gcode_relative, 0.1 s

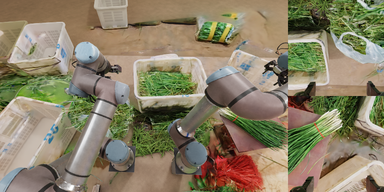R 449 -713 693, 13 -4 -99, 89 43 10, 88. L 376 268 814, 49 -1 -87, -1 100 -2, 87. Camera -174 49 1438, 54 3 -84, 3 -100 -1

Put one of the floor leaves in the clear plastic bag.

T1 G91 G1 X-4.0 Y-14.5 Z-12.4 A0.2 B0.6 C-2.1 S87.6
